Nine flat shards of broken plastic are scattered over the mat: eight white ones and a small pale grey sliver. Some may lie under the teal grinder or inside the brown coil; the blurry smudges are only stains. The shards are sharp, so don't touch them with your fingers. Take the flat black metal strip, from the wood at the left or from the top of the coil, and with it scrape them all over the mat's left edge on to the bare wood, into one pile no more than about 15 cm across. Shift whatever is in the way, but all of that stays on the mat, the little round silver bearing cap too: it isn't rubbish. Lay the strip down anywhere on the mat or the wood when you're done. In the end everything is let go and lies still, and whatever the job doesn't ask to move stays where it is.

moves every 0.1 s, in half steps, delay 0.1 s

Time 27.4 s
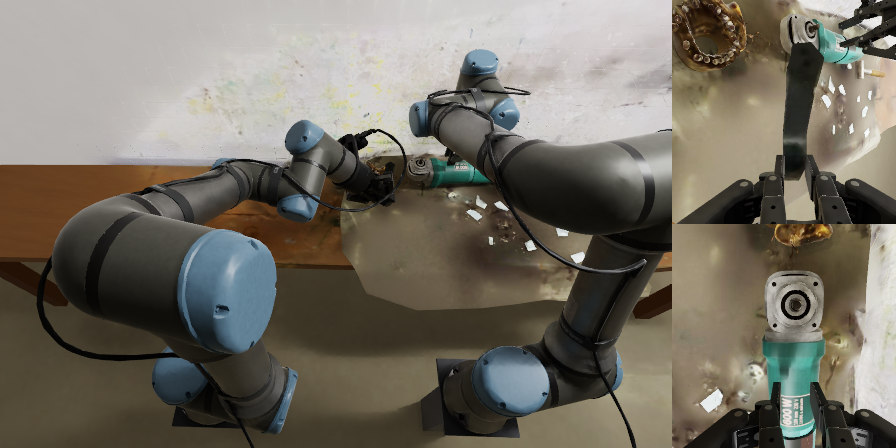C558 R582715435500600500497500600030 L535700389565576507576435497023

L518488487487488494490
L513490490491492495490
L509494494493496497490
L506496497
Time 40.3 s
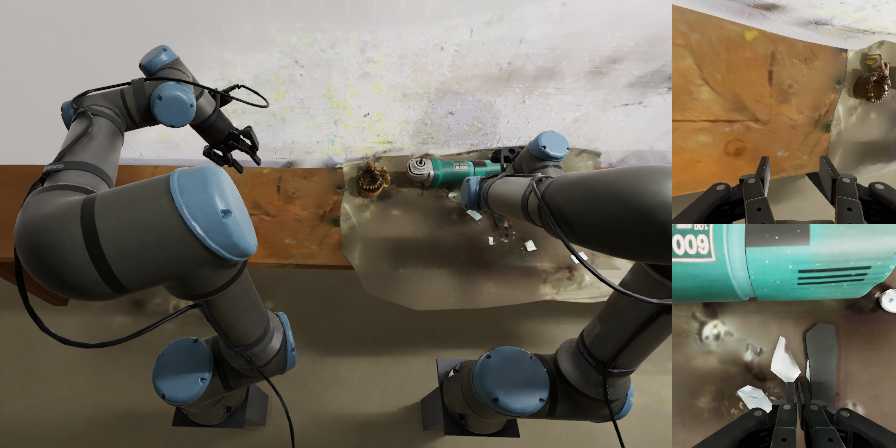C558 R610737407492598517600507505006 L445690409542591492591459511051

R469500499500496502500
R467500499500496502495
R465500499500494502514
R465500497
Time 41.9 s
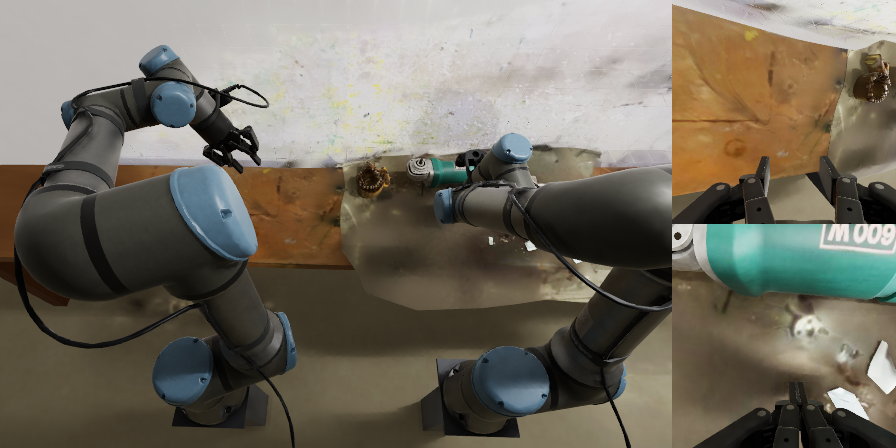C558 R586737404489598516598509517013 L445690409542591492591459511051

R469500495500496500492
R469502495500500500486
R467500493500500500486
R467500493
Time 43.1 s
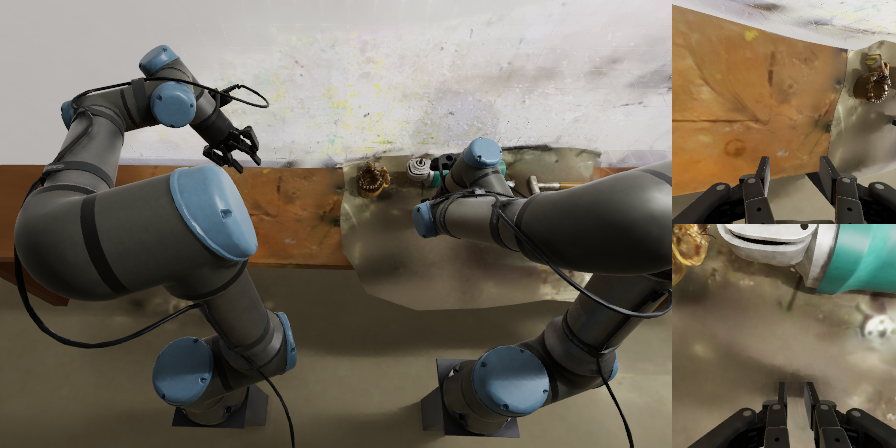C558 R570737401489598515598509519019 L445690409542591492591459511051

R467500495500504500487
R467500493
R467500493
R469500495502502502500
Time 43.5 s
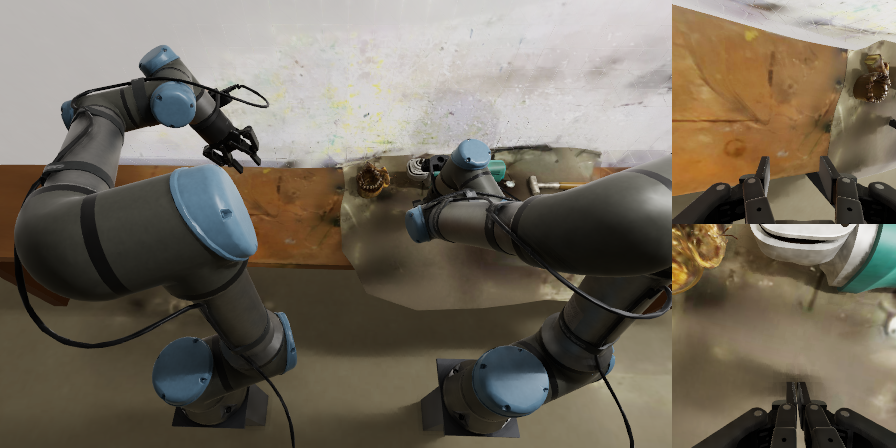C558 R564737400489598515598508516006 L445690409542591492591459511051

R469500495502504502500
R469502497500506500494
R467500495500506500514
R467500497
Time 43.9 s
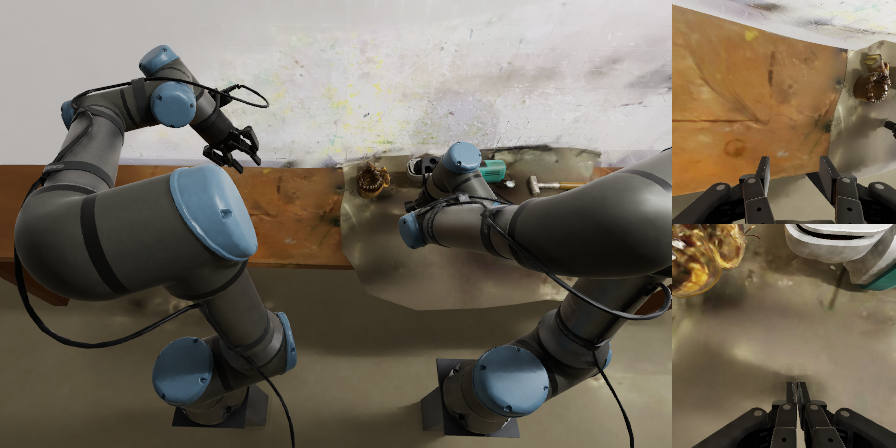C558 R558737399489598516599509514001 L445690409542591492591459511051

R465500495500504500500
R465500495500506500492
R465500495500506500486
R469500499500506500486
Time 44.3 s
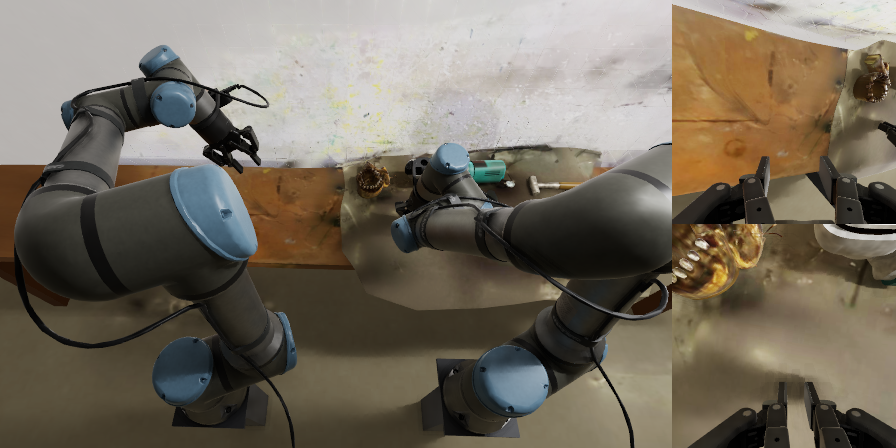C558 R552737398490598516599509511013 L445690409542591492591459511051

R469502497
R467502499500506500500
R465502497
R465500499500506500495
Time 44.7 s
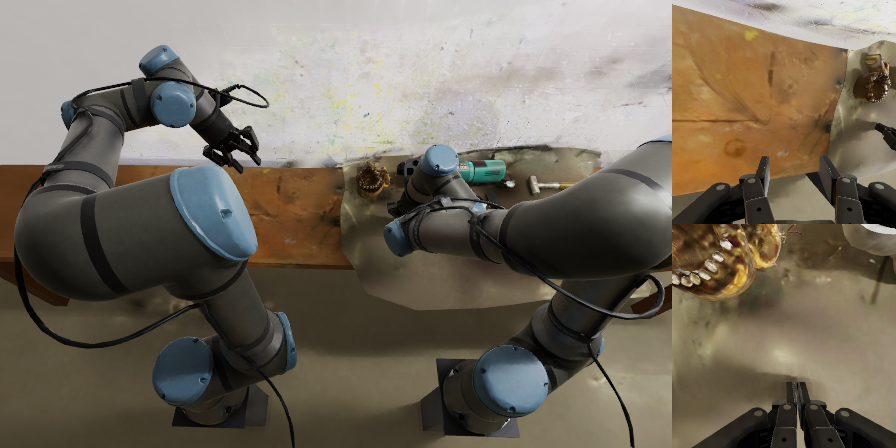C558 R547737398490598516599509508005 L445690409542591492591459511051

R465500499500506500514
R465502499500506500500
R465502499500506500500
R467502499500504500492
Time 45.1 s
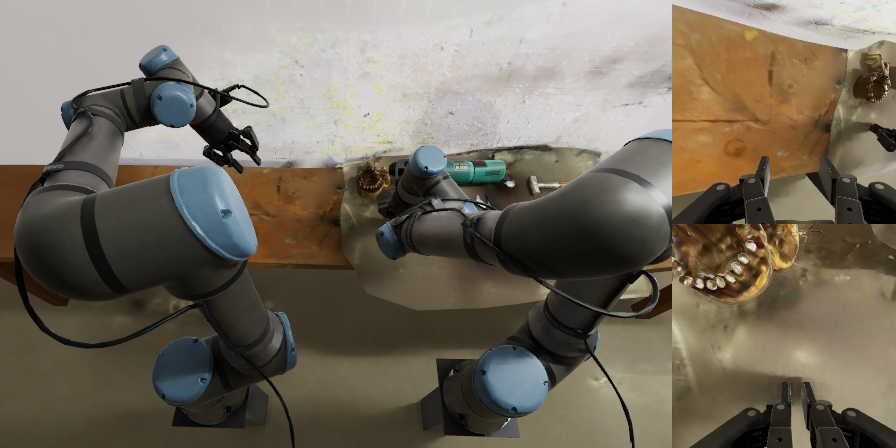C558 R541737397491598517600509504017 L445690409542591492591459511051

R468500501500504500486
R468502501500504500487
R464500502
R465502499500504500500
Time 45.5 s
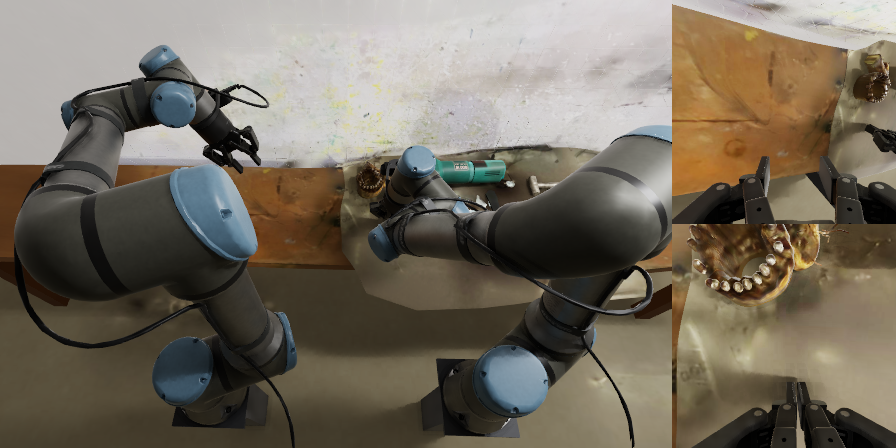C558 R534736397491598517600509501006 L445690409542591492591459511051

R465502499
R466502501500504500500
R464502502
R468502501500504500494
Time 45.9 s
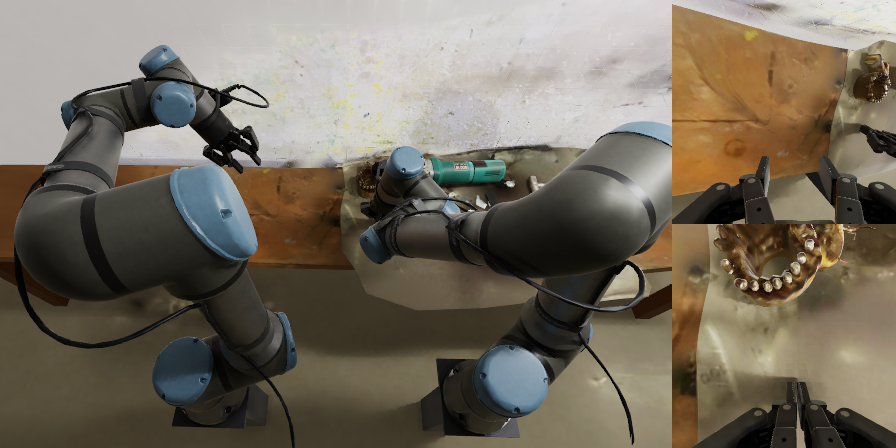C558 R528736397491598517600509499006 L445690409542591492591459511051

R467502499500504500514
R468502501
R466502501500502500505
R466502501500502500492
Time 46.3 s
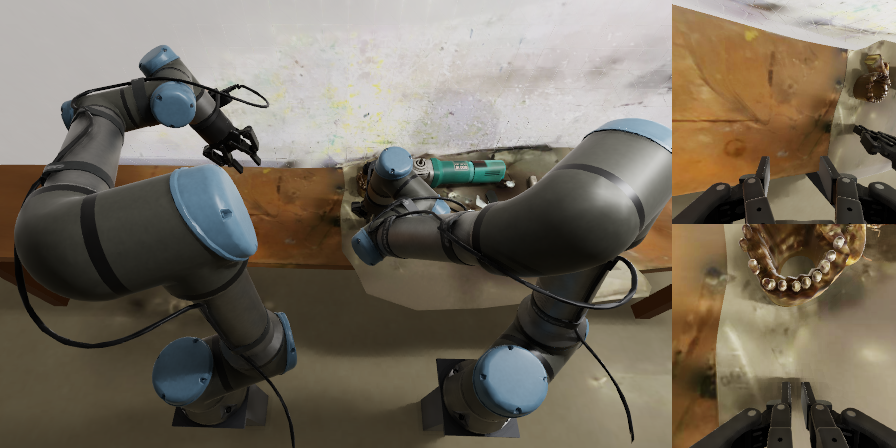C558 R524736397492598518600509498017 L445690409542591492591459511051

R466502501500502500486
R464502502
R466502501
R468502501500502500500
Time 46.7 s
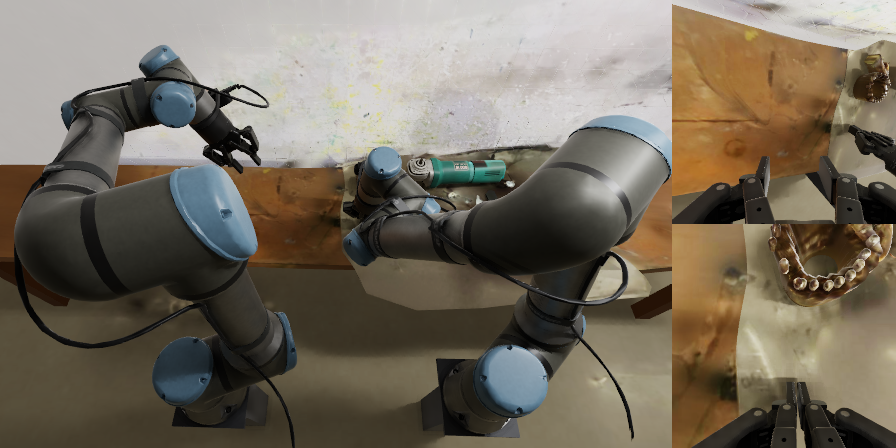C558 R518736398492598518600509497006 L445690409542591492591459511051

R468502501
R466502501
R466502501
R466502503
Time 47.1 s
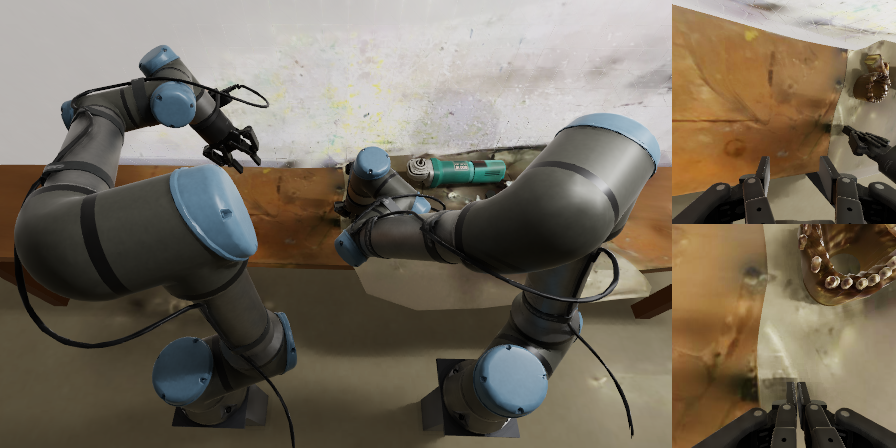C558 R512736398492598518600509496006 L445690409542591492591459511051

R466502503500502500494
R464502502500502500514
R466502501
R468502501500502500505
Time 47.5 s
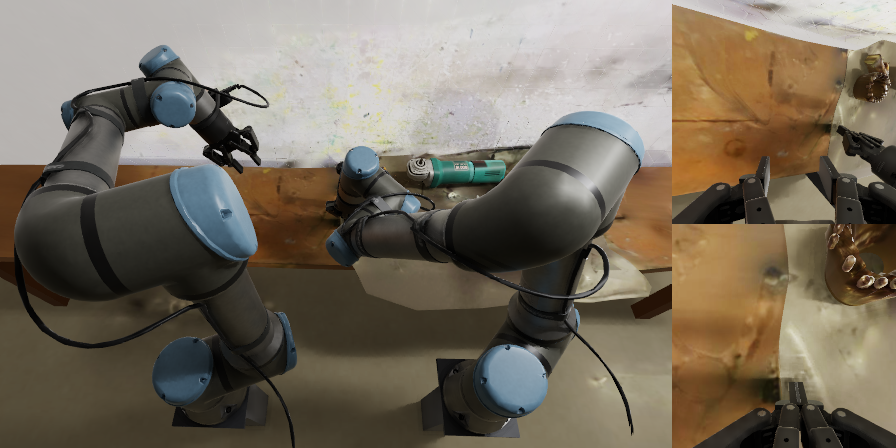C558 R506736398492598518599509495007 L445690409542591492591459511051

R470504503500502500492
R472504500500502500486
R474504502
R478502501
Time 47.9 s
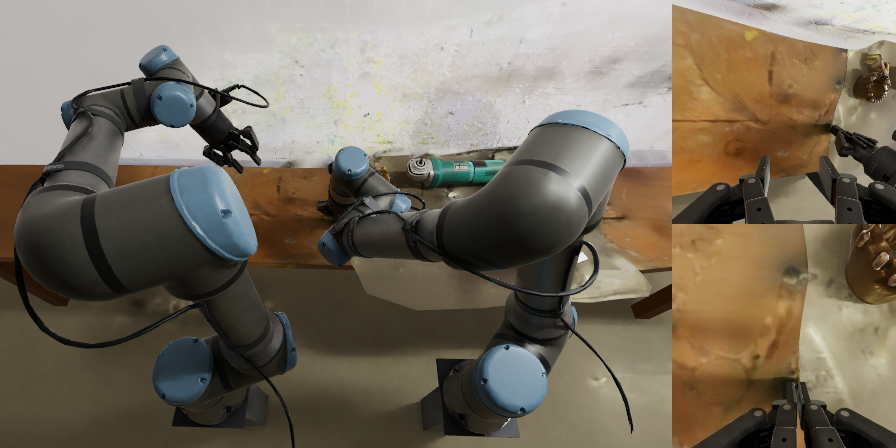C558 R500737398492598518599509494005 L445690409542591492591459511051

R480504501
R480502501
R482504501
R484502501
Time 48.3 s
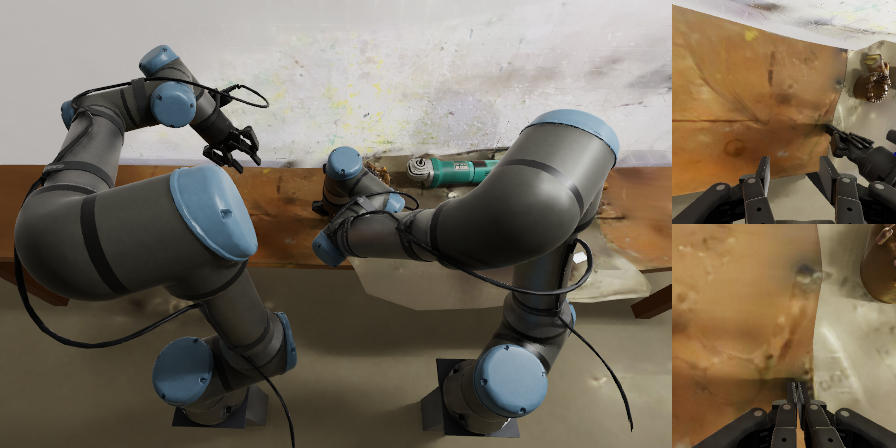C558 R497737399492598518599509494006 L445690409542591492591459511051

R486504500
R486502500
R488504502
R488502500
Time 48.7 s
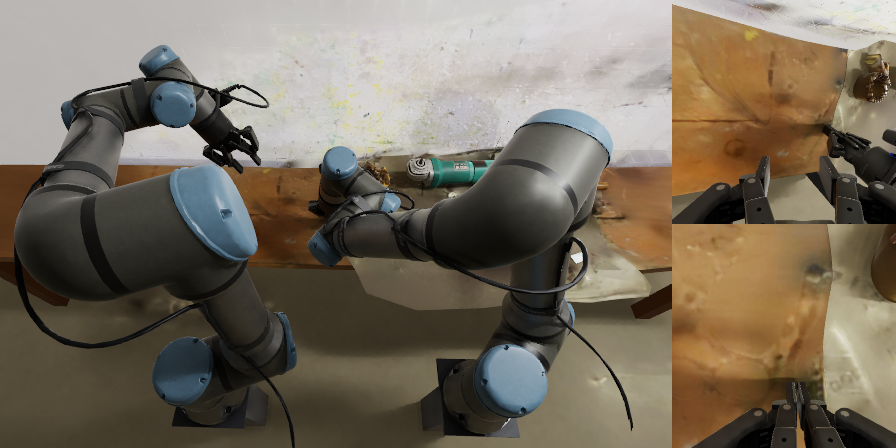C558 R495737399492598518599509494006 L445690409542591492591459511051

R490502502
R490502500
R492504501
R492504499
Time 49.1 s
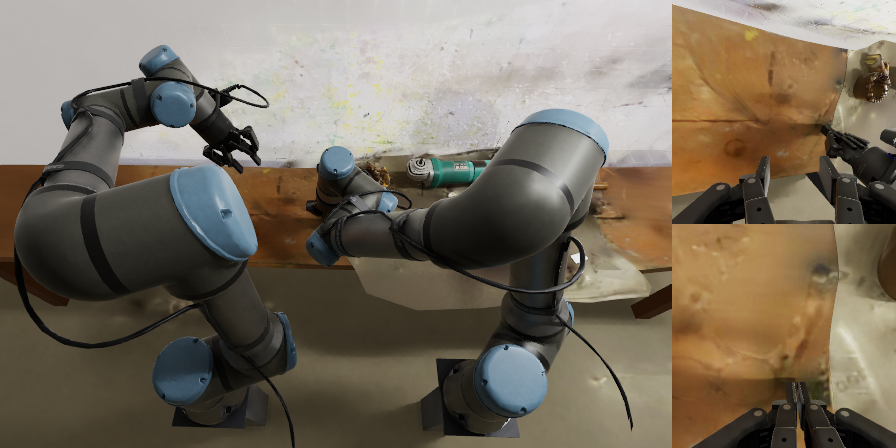C558 R493737399492598518599509494006 L445690409542591492591459511051

R492502501
R492502501
R492502501
R494504499
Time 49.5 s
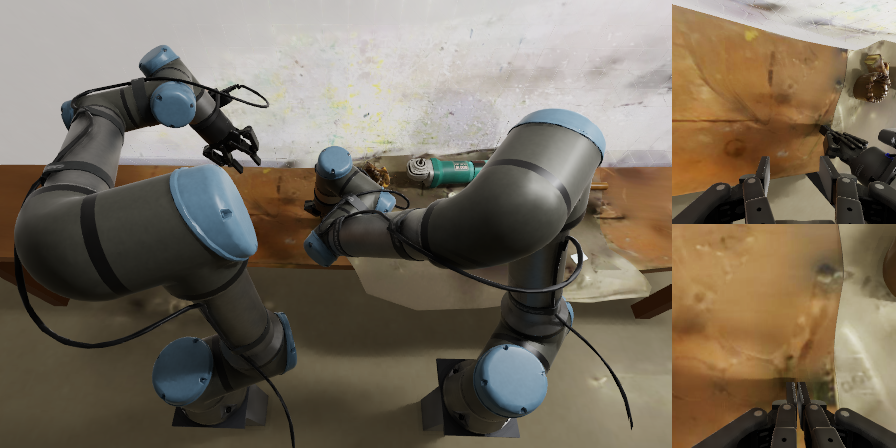C558 R492737399492598518599509494006 L445690409542591492591459511051

R494502499
R494502501
R494502501
R498504500
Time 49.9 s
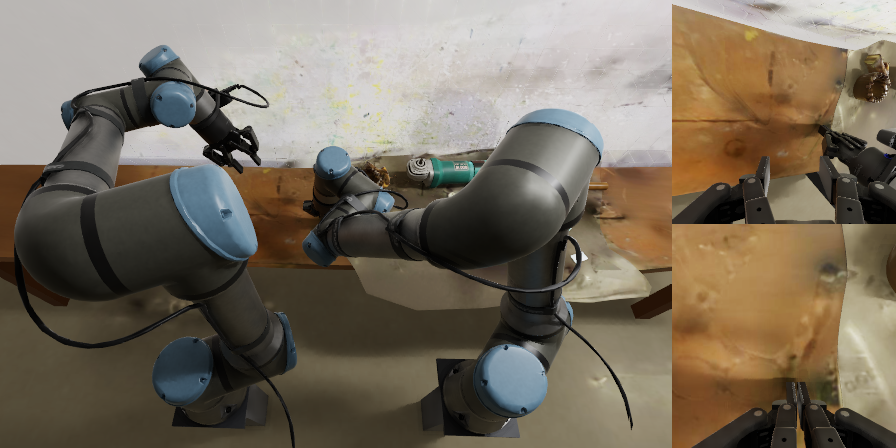C558 R491737399492598518599509494006 L445690409542591492591459511051

R502504500
R504502499
R504502499
hold
hold
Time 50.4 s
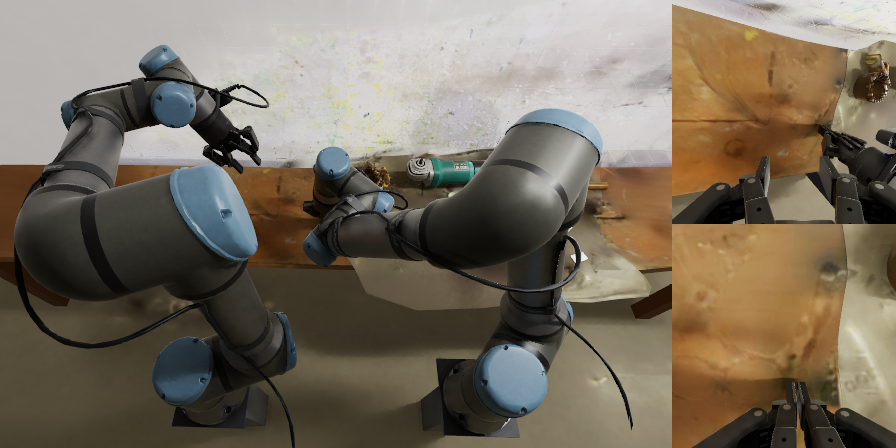C558 R492737399492598518599509494006 L445690409542591492591459511051

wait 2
R500502500500500500490
hold
R500490500
R500478500
R500466500
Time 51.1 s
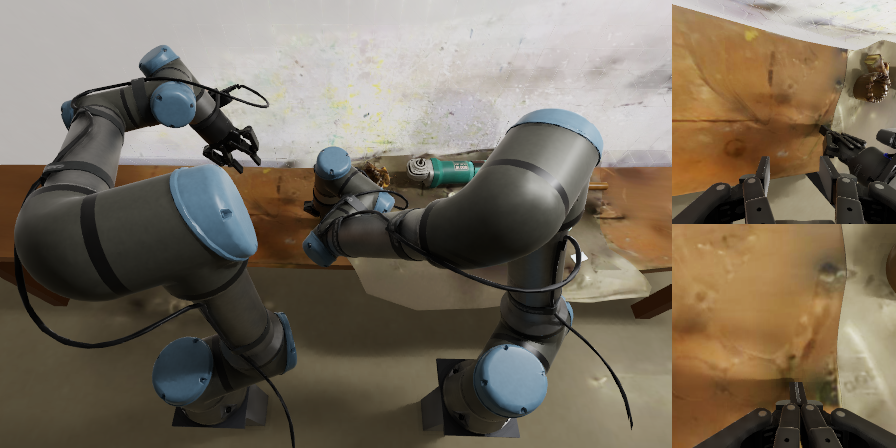C558 R492736399492598518599509494000 L445690409542591492591459511051

R498462502
R498476502
R498488502
hold
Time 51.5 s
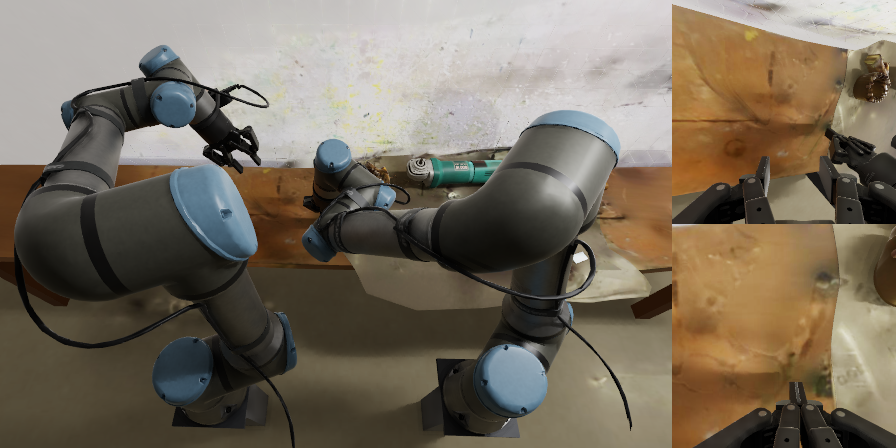C558 R492731399492598518599509494000 L445690409542591492591459511051

hold
R505498505
R525496514498500498500
R553490530495500497500
R586484545493498497500
R616478554491496497500
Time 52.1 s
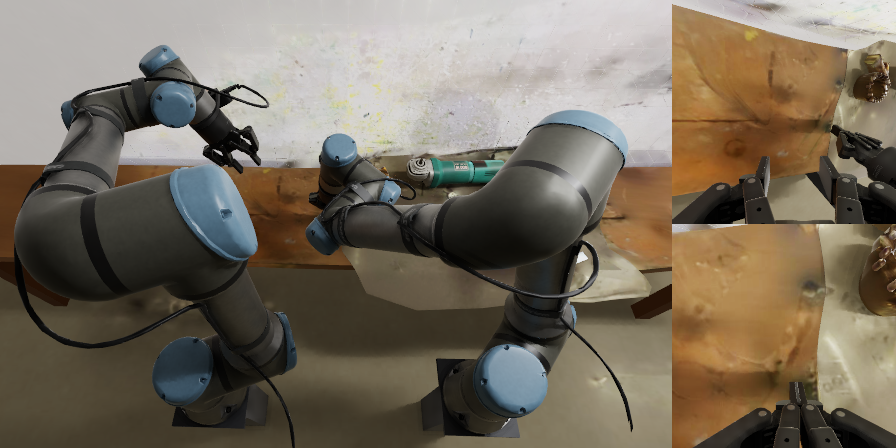C558 R498731402494598516600507494000 L445690409542591492591459511051

R645476560489496498500
R669470558488496498500
R693464552486496500500
R713458541486496502500
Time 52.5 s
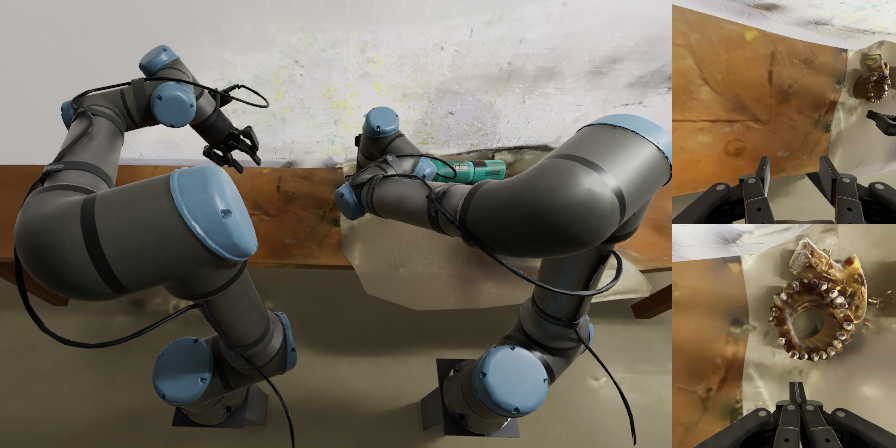C558 R525726412495599509600506496000 L445690409542591492591459511051

R727454527485496506500
R736450509487496510500
R739446488488496514500
R740442466490496516500
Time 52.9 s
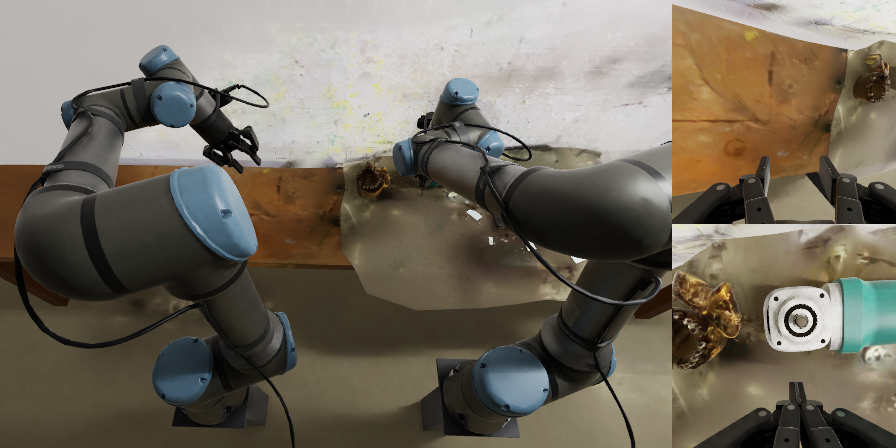C558 R571717416489599499599511499000 L445690409542591492591459511051

R734440444493496517500
R723438426495498521500
R709438412500500522500
R689436401503500522500
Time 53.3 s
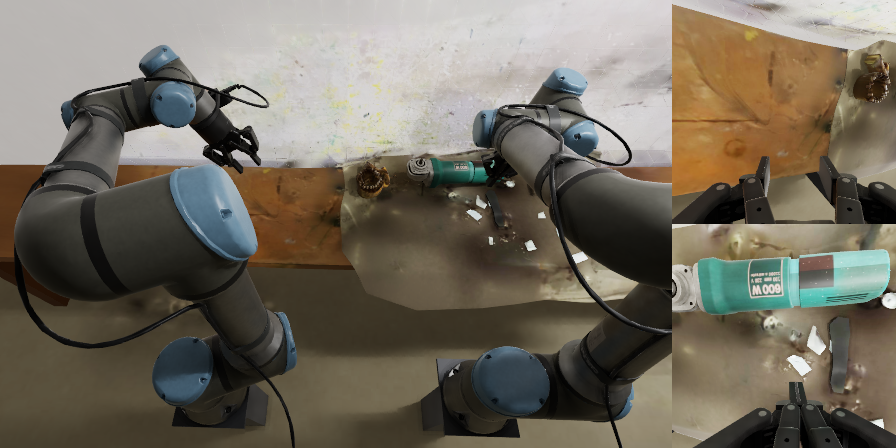C558 R607708406479598495598521499000 L445690409542591492591459511051

R669438392507500519500
R646440390509500519500
R626444391511502518500
R603448398511502517500
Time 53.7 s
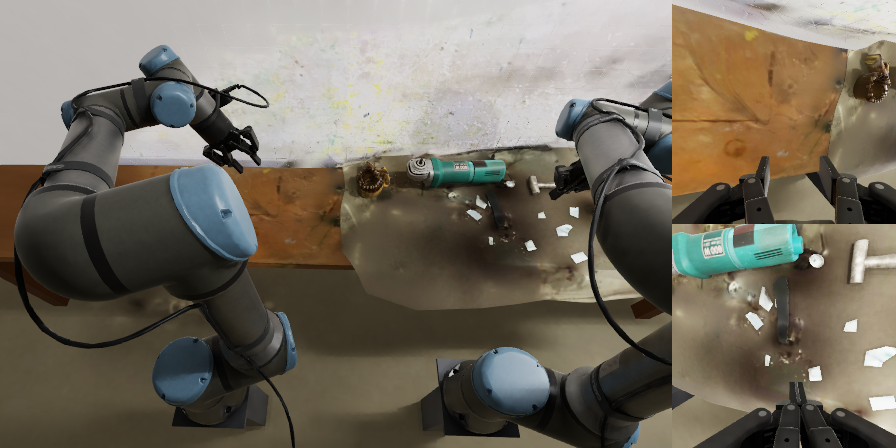C558 R637697387467594499594533500000 L445690409542591492591459511051

R583454410512502512500
R563462425509502509500
R545472442509502507500
R527482465505502505500
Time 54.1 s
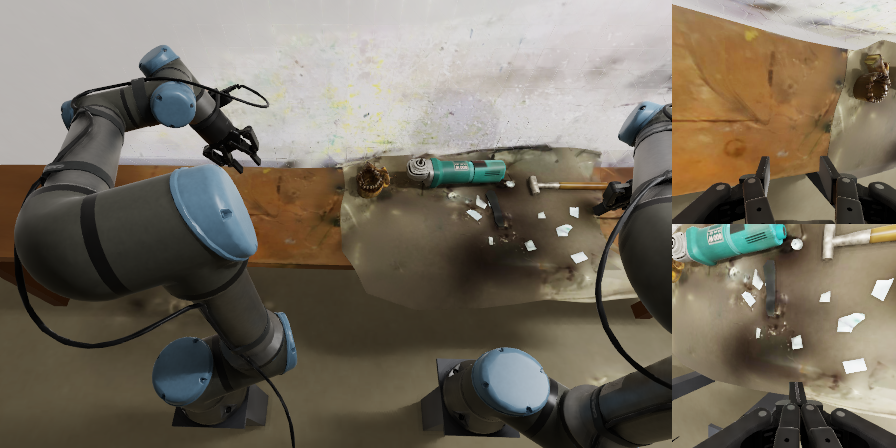C558 R652689371460591506591540502000 L445690409542591492591459511051

R510492486
R502496498
hold
hold
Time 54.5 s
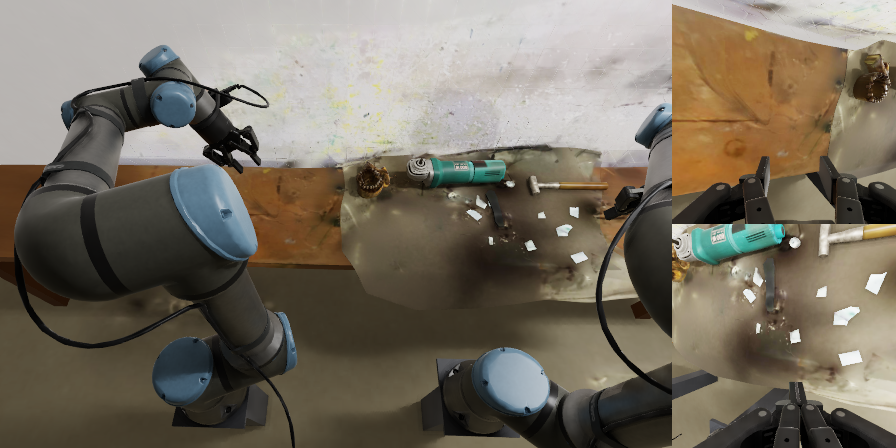C558 R654688368458590507591542502000 L445690409542591492591459511051

hold
L507500505
L525502518499502504500
L555504538495504509500
L590510555494508515500
L626514567493508519500
L666522573494510523500
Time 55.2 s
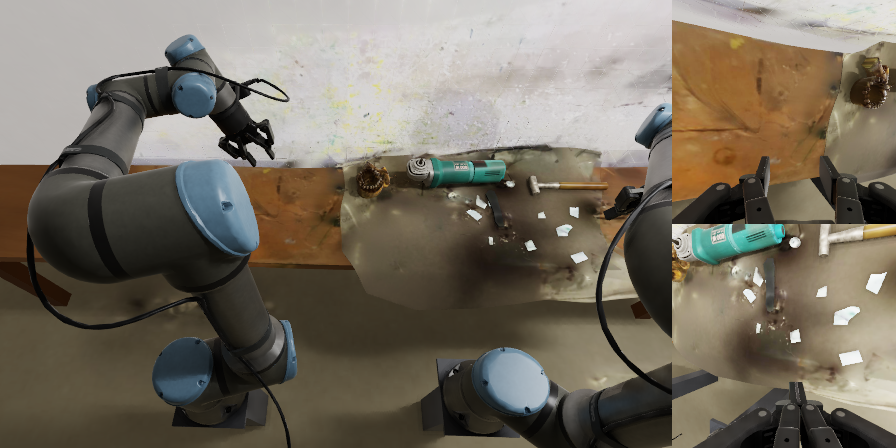C558 R654688368458590507591542502000 L456691416536593489593465509051

L704530573496510525500
L742540559500510526500
L778548539504508528500
L805556508508508527500
